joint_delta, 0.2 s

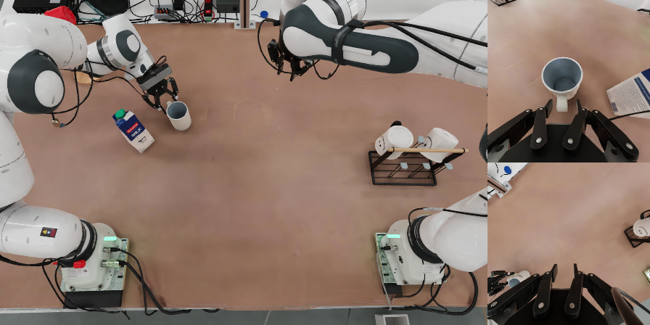R joints 35 11 6 -99 0 111 77, 461 -111 317, 0 0 -100, -56 -83 0, 40. L joints -9 37 -5 -104 -26 117 143, 513 306 52, -43 -35 -83, -65 76 1, 56. Camera -102 18 1036, 36 0 -93, -1 -100 -1

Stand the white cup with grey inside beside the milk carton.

R500501500502500498500499 L502491500497497501500504
